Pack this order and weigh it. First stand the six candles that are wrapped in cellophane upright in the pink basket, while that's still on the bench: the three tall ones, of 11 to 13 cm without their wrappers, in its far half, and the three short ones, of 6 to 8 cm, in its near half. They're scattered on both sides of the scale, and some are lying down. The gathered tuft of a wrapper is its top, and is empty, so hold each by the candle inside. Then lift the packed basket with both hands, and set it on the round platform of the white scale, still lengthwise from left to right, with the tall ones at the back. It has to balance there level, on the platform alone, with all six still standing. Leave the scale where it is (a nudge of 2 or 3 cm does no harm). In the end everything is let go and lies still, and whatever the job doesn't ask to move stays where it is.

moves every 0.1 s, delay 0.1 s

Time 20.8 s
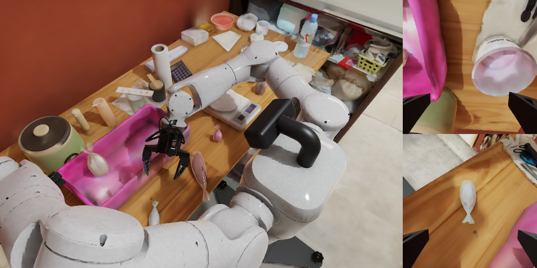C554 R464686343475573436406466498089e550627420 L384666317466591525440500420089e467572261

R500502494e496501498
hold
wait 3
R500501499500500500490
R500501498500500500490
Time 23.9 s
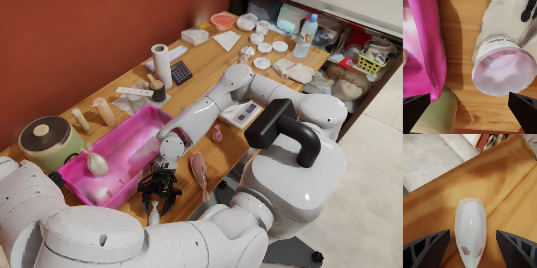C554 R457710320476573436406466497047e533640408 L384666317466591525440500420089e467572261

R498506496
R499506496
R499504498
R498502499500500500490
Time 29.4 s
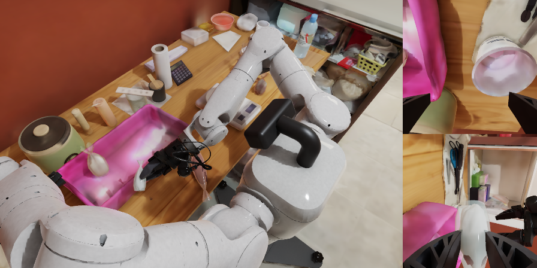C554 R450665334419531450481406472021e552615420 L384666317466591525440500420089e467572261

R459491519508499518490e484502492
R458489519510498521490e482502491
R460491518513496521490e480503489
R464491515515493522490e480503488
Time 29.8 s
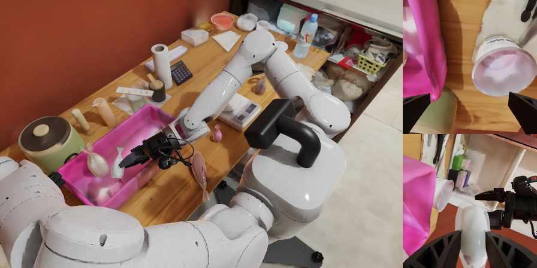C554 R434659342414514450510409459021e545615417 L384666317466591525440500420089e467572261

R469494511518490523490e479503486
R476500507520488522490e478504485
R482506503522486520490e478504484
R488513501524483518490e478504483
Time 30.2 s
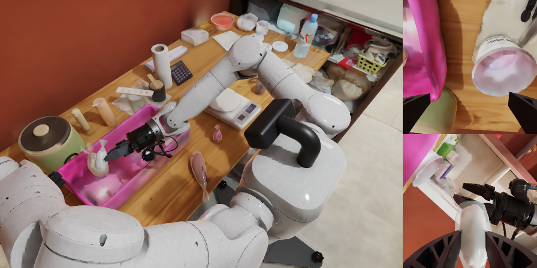C554 R423657345422501438546433441021e537616411 L384666317466591525440500420089e467572261

R493519501525482515490e479504482
R498526503526482512490e480505482
R502529504526481509490e482505482
R504531508526482506490e483505481
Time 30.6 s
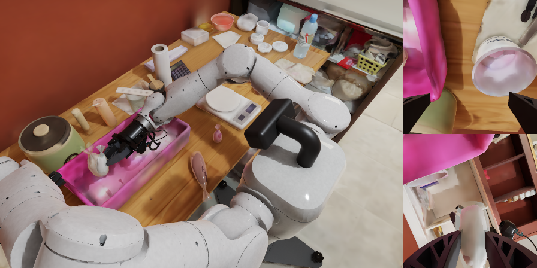C554 R422665346442514420574469440021e529618404 L384666317466591525440500420089e467572261

R505531512525483504490e484504482
R506529515523485502490e486505483
R505525517521488501490e489504485
R505520517518490500490e491504487
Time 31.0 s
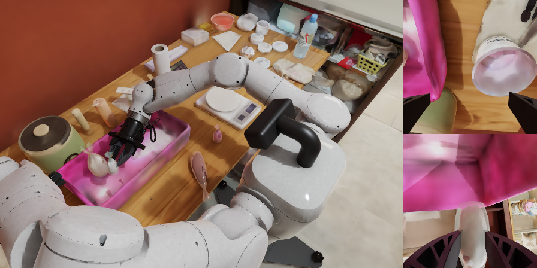C554 R425678351461542418588493454021e523619398 L384666317466591525440500420089e467572261

R504516515514492499490e492504489
R503511511510494499490e494504491
R502507506506497499490e496502495
R501503501e499501498
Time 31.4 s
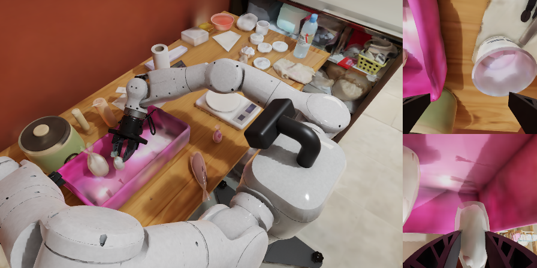C554 R427683357470558424593500463021e520620394 L384666317466591525440500420089e467572261

hold
hold
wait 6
R500505500
R500509500
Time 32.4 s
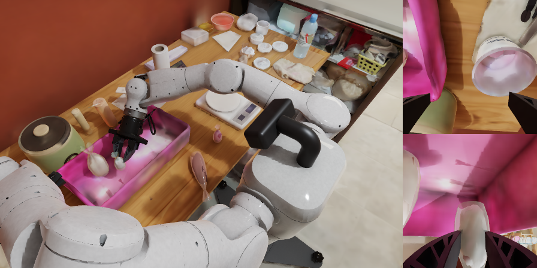C554 R427684357470559425593500463021e520621394 L384666317466591525440500420089e467572261

R500514500
R500516501
R501517501
R501516501
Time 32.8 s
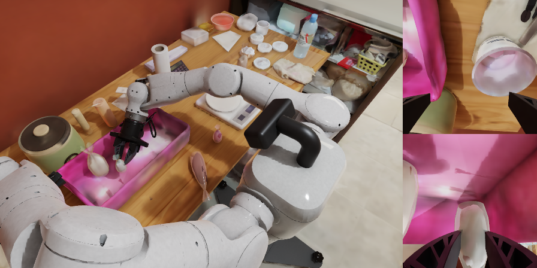C554 R427689357470558425593500463021e519624393 L384666317466591525440500420089e467572261

R500516501
R500516500
R501516500
R501516500
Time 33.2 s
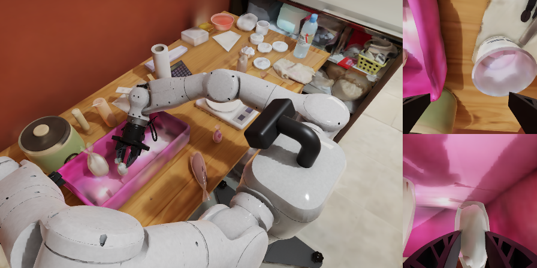C554 R427695357470558425593500463021e518629392 L384666317466591525440500420089e467572261

R500516501
R501516500
R501510500
R500508501
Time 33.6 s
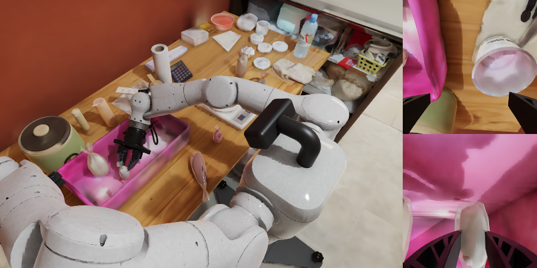C554 R427700357470558424593499463021e518633390 L384666317466591525440500420089e467572261

R499508501
R501509500
R501507500
R501506501
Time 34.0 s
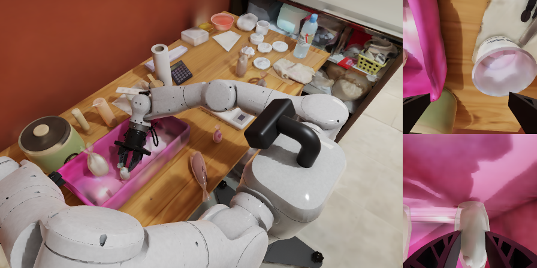C554 R427703357470558425593500463021e517636389 L384666317466591525440500420089e467572261

R501505500
R501503500501499500526
R501502500501499500526
R501502500500499500517
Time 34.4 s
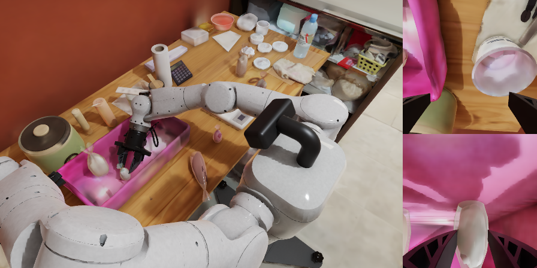C554 R427704357470559425593500463037e517637389 L384666317466591525440500420089e467572261

R501502501
hold
Re501498503
Re501498503
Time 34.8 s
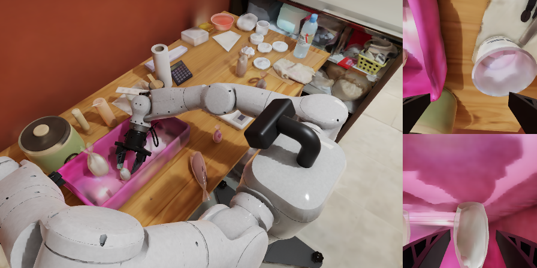C554 R427704358471559425593500464046e517638388 L384666317466591525440500420089e467572261

R500498501e501496504
R501498502e502495505
R502494506501500500540
R503489509500501500540
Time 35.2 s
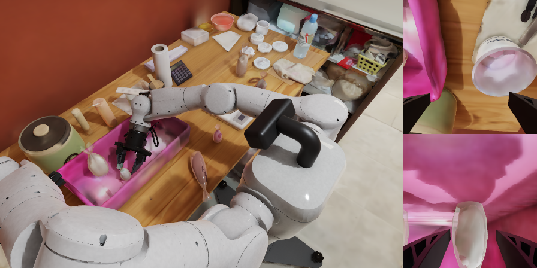C554 R427704358471559424593500464053e517637389 L384666317466591525440500420089e467572261

R503487511500501500529
R504489510500500500510
R503488509
R503487509
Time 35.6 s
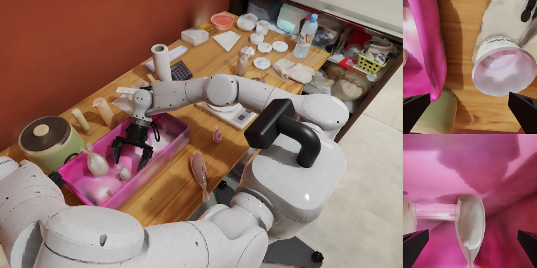C554 R429699361471559425593500464089e519633392 L384666317466591525440500420089e467572261

R501492506
R500497503
hold
hold
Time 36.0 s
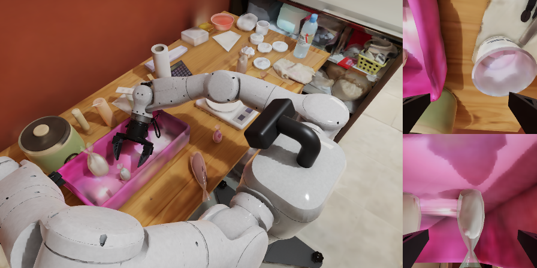C554 R429697363471559425593500464089e519631394 L384666317466591525440500420089e467572261

hold
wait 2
R502499505501500499500e501495503
R508494518505500497500e504485507
R516486537510501494500e509469514
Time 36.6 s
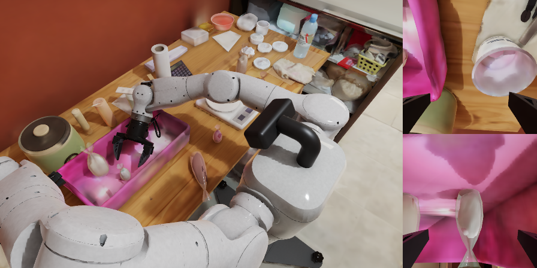C554 R430696364472560425593499464089e520629394 L384666317466591525440500420089e467572261

R526477553513503491500e515456518
R535470563514506488500e521448518
R544463569515508486500e528443516
R552458570514510486500e534442513
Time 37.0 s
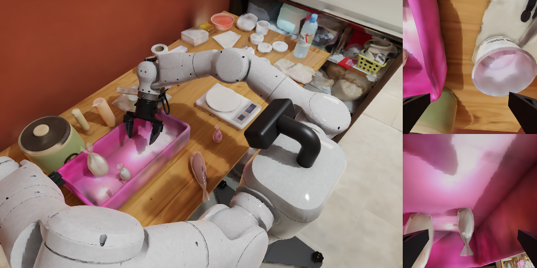C554 R442686386478576439590491457089e527612400 L384666317466591525440500420089e467572261

R557455564511513487500e540443509
R560455556508514488500e543447505
R558458544505514490500e542455501
R551466532503513492500e539464499
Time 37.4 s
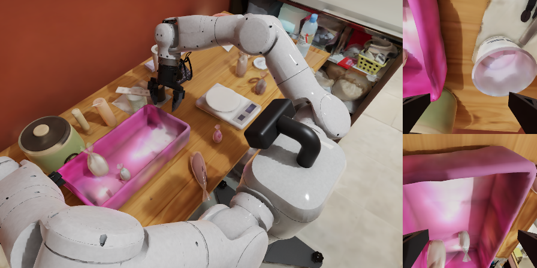C554 R466668410484587454578482440089e542590403 L384666317466591525440500420089e467572261

R541475520501510495500e531474498
R525485510500506497500e520485498
R510494503e508494499
R503500501
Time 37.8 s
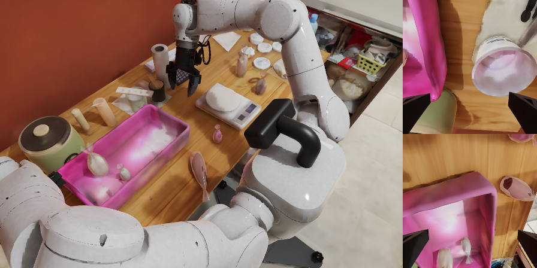C554 R479659417485589457569478431089e553581403 L384666317466591525440500420089e467572261

hold
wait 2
R509505513503503498500e505498501
R532516545509511494500e516498506
R567529581516522488500e530497512
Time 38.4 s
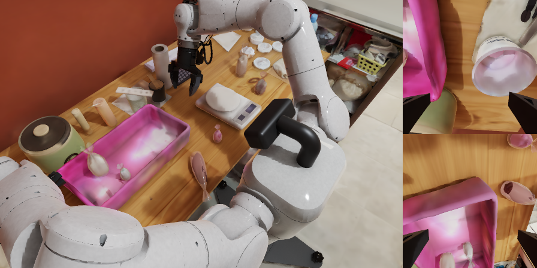C554 R483661422486591461565479427089e555580404 L384666317466591525440500420089e467572261

R603539600519529482500e541499515
R631544598520530478500e546502516
R583527553511517487500e528502509
R587525538508515487500e528504507
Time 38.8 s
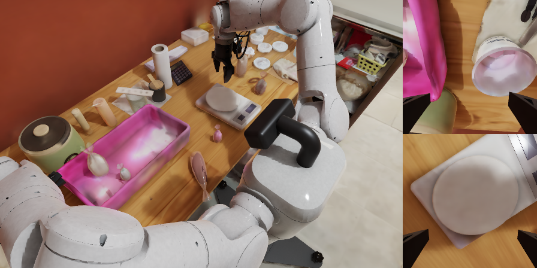C554 R525676459501599490530490405089e570581409 L384666317466591525440500420089e467572261

R615529545513517481500e535506508
R620532533510517481500e536508509
R571519512504509489500e522506504
R527507503501503496500e509502502
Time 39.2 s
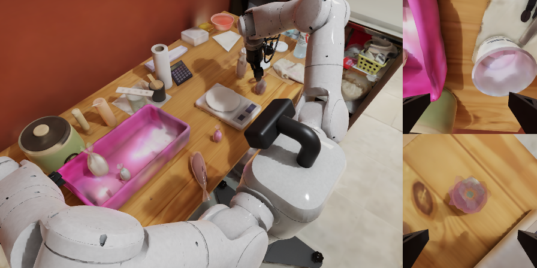C554 R566687473524597501508500400089e582583411 L384666317466591525440500420089e467572261

R504501501
hold
hold
hold
R501501501500500500490
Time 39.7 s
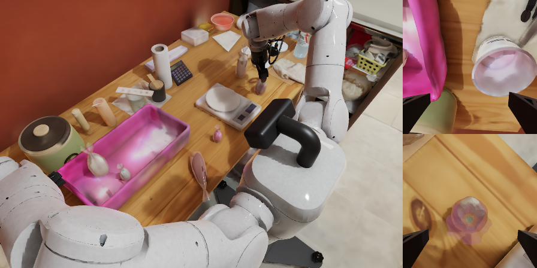C554 R570688473526597502506500400089e583583412 L384666317466591525440500420089e467572261

R502503501500500500490
R504508502500500500490
R505512503500500500494
R505514503
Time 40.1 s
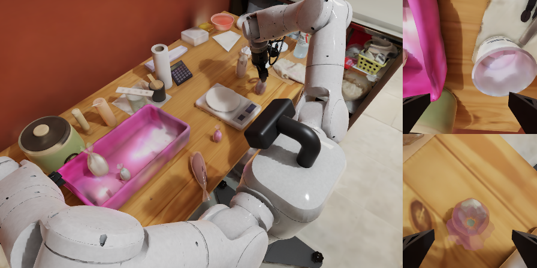C554 R571690474526597502506500400077e584584412 L384666317466591525440500420089e467572261

R505514503
R504513502
R503513501
R503514501
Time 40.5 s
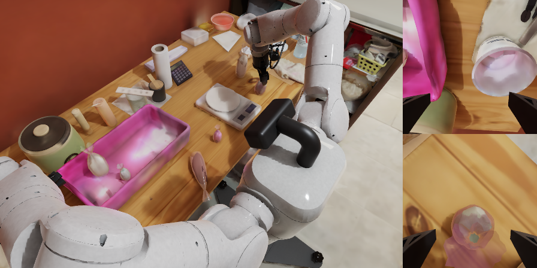C554 R573696474526596502506500400075e584587414 L384666317466591525440500420089e467572261

R503514500
R503514500
R502514500
R501509500
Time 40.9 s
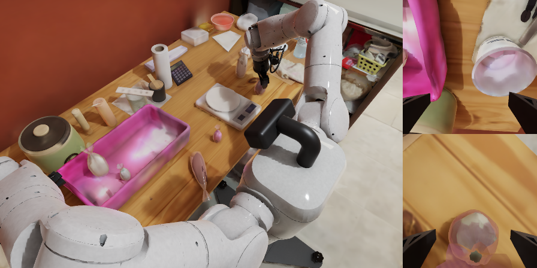C554 R575701475526596502506500400075e585590416 L384666317466591525440500420089e467572261

R500506500
R500507501
R501507500
R500505500
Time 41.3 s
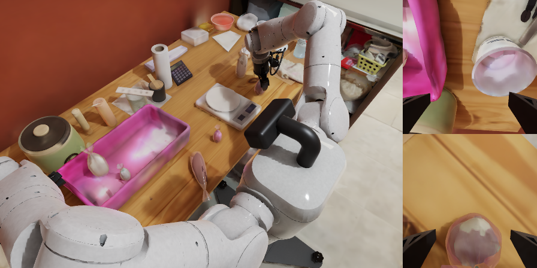C554 R576704475527596502506500400075e585592417 L384666317466591525440500420089e467572261

R499502501500500501490
R499501501500500501490
R499501501500500501481
R498500500500500500481
